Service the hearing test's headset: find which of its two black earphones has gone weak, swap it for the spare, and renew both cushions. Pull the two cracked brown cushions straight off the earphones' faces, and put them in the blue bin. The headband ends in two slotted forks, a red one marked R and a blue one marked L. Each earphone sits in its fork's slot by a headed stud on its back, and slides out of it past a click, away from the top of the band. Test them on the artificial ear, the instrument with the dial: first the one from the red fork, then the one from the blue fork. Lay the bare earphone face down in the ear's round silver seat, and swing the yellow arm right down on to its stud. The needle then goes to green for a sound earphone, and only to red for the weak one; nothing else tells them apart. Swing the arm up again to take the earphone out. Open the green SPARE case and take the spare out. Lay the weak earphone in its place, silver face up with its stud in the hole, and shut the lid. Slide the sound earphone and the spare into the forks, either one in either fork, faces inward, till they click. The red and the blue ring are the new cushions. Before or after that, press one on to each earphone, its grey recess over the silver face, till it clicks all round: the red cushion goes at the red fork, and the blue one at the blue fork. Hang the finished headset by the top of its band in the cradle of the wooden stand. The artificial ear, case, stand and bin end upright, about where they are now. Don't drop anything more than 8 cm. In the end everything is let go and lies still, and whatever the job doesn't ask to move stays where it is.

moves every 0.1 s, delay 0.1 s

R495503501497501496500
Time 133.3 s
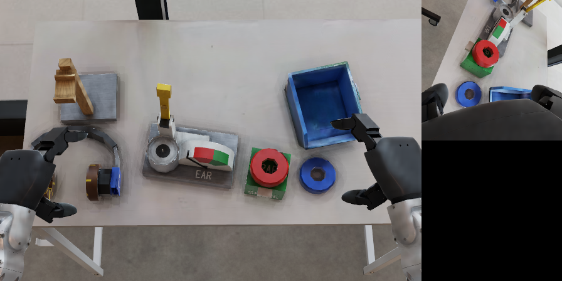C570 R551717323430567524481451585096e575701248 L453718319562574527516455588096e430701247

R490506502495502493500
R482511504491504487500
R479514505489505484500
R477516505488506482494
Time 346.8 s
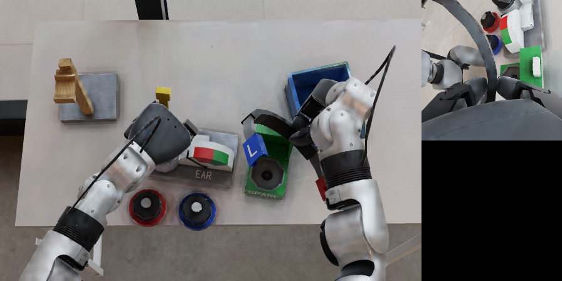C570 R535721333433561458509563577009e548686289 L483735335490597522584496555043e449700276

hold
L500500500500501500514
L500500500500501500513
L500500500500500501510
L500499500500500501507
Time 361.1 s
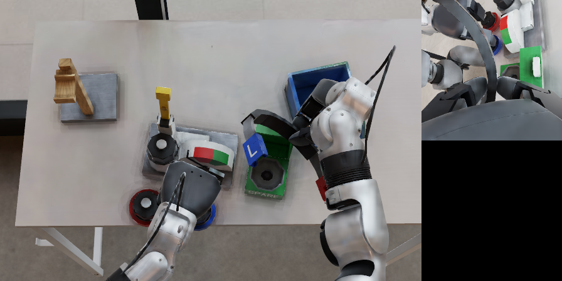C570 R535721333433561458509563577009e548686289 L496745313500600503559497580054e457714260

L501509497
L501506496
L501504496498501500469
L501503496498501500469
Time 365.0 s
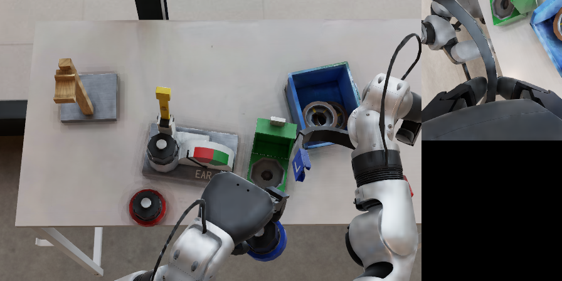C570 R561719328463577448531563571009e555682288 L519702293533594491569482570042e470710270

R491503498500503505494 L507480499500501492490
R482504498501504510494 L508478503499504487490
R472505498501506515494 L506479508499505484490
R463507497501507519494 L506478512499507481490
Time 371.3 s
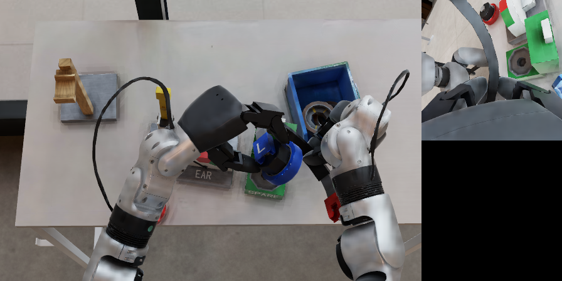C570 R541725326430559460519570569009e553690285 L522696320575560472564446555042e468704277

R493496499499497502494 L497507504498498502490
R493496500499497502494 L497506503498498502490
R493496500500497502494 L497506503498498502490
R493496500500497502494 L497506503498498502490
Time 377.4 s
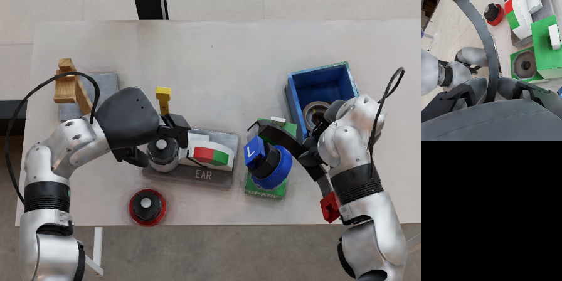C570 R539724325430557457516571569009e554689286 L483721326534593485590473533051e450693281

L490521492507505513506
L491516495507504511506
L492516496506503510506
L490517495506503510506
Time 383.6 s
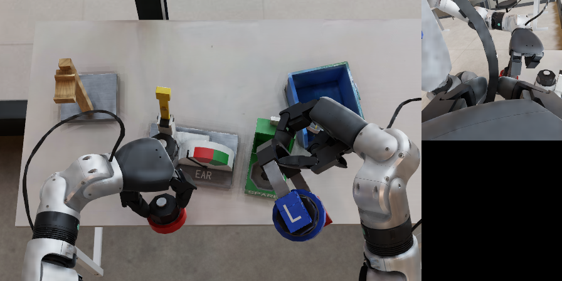C570 R525696317414530458462517591009e560700275 L485732309523587457595488528042e449701274

R487475491515492517494 L514481495479496490490
R488474491515492517494 L513481495479496490490
R488475491515492517494 L514481496479496489490
R488476491515492517494 L514481496479497489490
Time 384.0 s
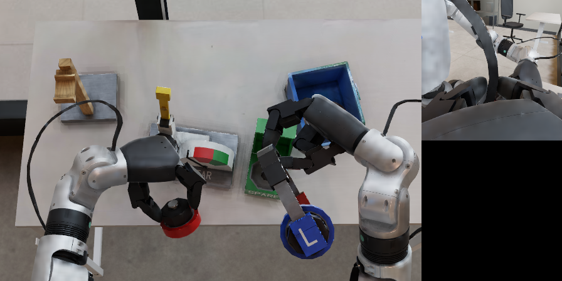C570 R520687314413520454452491587009e557703274 L490726306535569437592485535042e452702275

R488476491515492517494 L514480496479497489490
R488476491515492516494 L514480495479496490490
R488475490515492516494 L515479495479496490490
R488475490515492516494 L515479494479497490490
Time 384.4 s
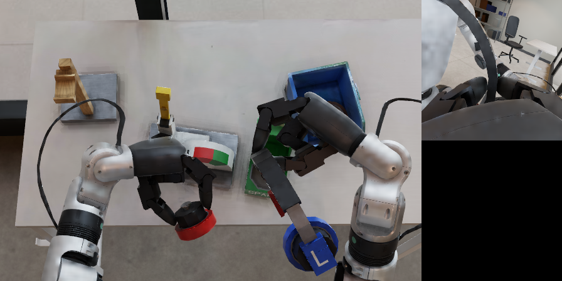C570 R516679312415512449449466579009e551705275 L495720304545546423589484543042e455704275

R487475490515491517494 L515478495479497489490
R487475491515491517494 L515477494479497489490
R487476491515491517494 L516476494479497490490
R487476491515492517494 L516475494479497490490
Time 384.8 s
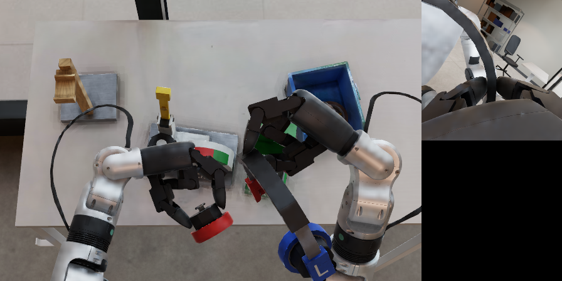C570 R512669309418505443451443566009e544706277 L501713302552518417585485550042e457706273

R487476491515492516494 L516475494479497490490
R488478492513492515494 L516475494479497490490
R489481492511492513494 L516475494479497490490
R492490495507494509494 L515477495482498491490
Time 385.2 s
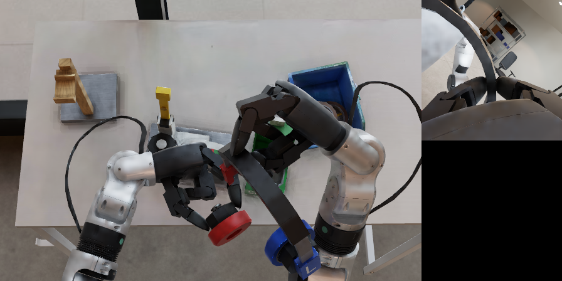C570 R508661306423500437458425551009e538705279 L507704300556490418582488557042e459708271

R496496497503497504494 L512481496485498493490
R498500498 L510485496488499494490
R497500498 L507489497491499496490
R497500498 L506491498493499496490e500501498
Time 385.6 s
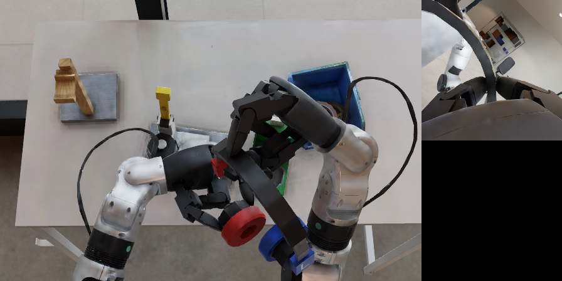C570 R508660306423500436460422548009e536704279 L510699299556472422580492560042e461710269

R497500498 L505493498494499497490
R498500498 L506493496494500497490
R498501498 L506493497494499497490
L506493497494499497490
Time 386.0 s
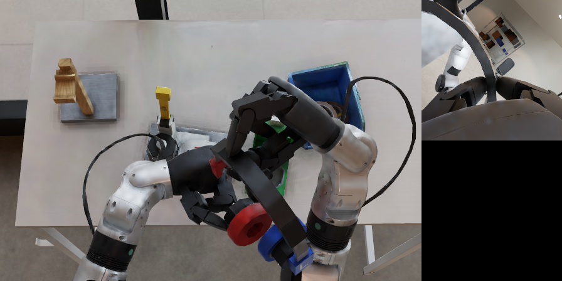C570 R507660306424499435460422548009e536704279 L512696299556465425578493562042e461710269

L504495497496500498490
L502497498
L501499499
hold
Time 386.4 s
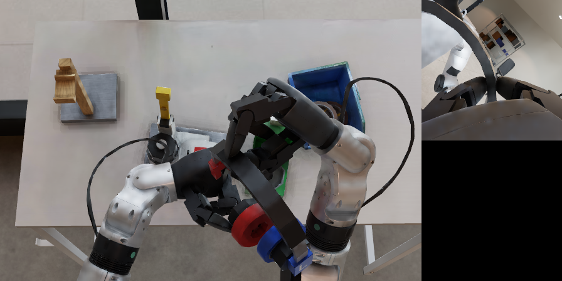C570 R507660306424499435460422548009e536705279 L513695298556461427578494562042e462710269

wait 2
L499499503503500500490
L498499506506499502490
L495500511509499504490
L494501513510499505490
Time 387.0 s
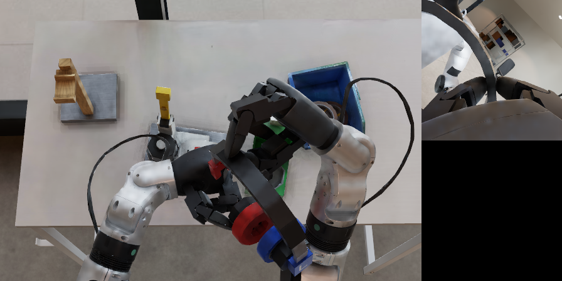C570 R507660306424499435460422548009e536705279 L513694300556465425578491562042e462709270

L494502513509499504490
L495502511508499504490
L496502509507499504490
L496502509507499504490
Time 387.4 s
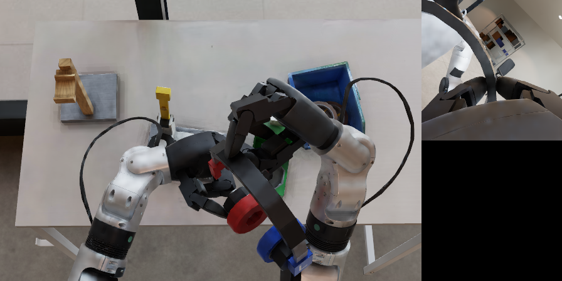C570 R507660306424499435460422548009e536705279 L511694303557475422578489561042e461707273

L496501509507499503490
L495501509506499503490
L496501506504499502490
L498501504
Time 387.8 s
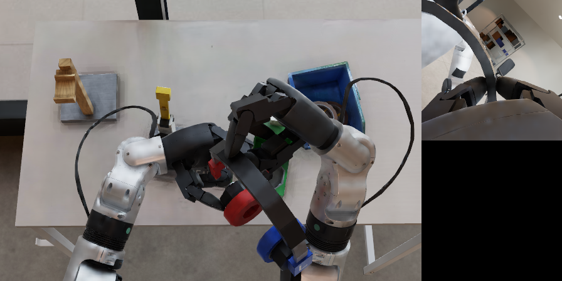C570 R507660306424499435460422548009e536705279 L510694306558481421578487561042e461705275

L499500503
L499500502
hold
hold
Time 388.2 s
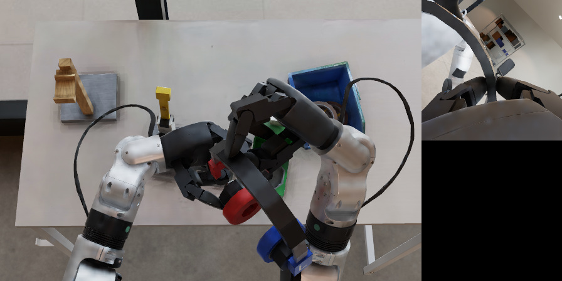C570 R507660306424499435460422548009e536705279 L510695306559482421578487561042e461705275

hold
hold
hold
hold
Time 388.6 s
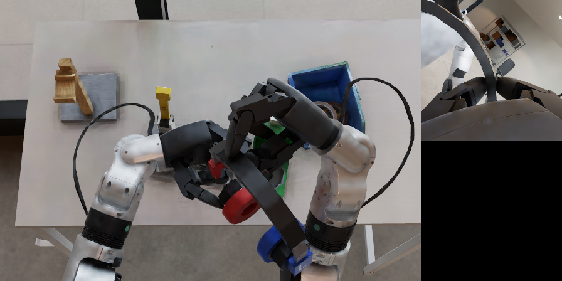C570 R507660306424499435460422548009e536705279 L510694306559483421578487561042e460705276

hold
L499496500500500502490
L497492500
L498488500501500502490
L499487500
L498490502
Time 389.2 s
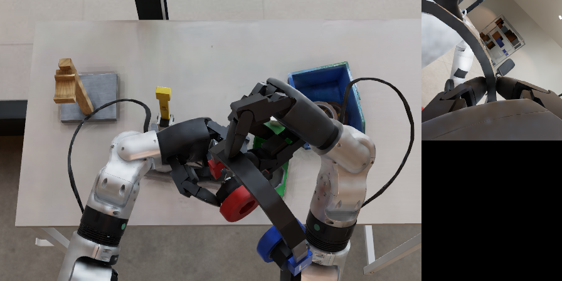C570 R507660306424499435460422548009e536705279 L509692306559485421579489561042e459703276

L496494504
L496495505
L496496505
L497493503
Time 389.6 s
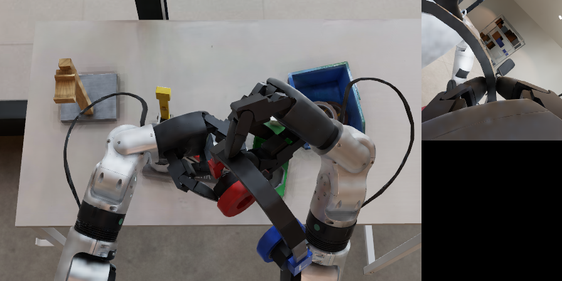C570 R507660306424499435460422548009e536705279 L508690308559486421578489561042e459702278

L498492502
L498490501
L498487500
L499485500
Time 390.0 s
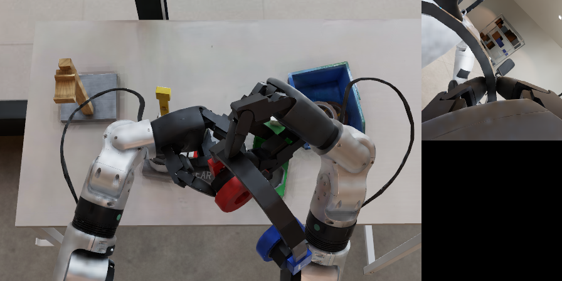C570 R507660306424499435460422548009e536705279 L507687308559485421578489561042e459701279

L500485499
L499484500
L498484500
L498483500
